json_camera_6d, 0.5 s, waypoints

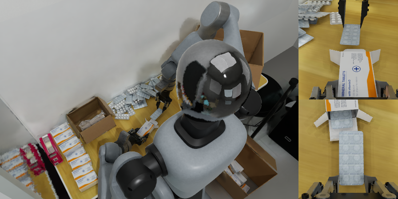R 63 59 1405, -16 69 71, -75 -55 37, 35. L -25 173 1341, 50 -25 83, 81 47 -35, 52. Camera 1216, 0 -59 -81
{"right": {"position": [0.063, 0.059, 1.405], "rotation": [-0.642, 0.471, -0.605, -0.750, -0.550, 0.367], "gripper": 0.035}, "left": {"position": [-0.025, 0.173, 1.341], "rotation": [0.308, -0.847, -0.433, 0.812, 0.471, -0.345], "gripper": 0.052}}

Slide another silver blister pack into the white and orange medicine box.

{"right": {"position": [0.065, 0.065, 1.403], "rotation": [-0.569, 0.520, -0.636, -0.813, -0.471, 0.342], "gripper": 0.028}, "left": {"position": [-0.025, 0.173, 1.341], "rotation": [0.308, -0.847, -0.433, 0.811, 0.471, -0.346], "gripper": 0.048}}
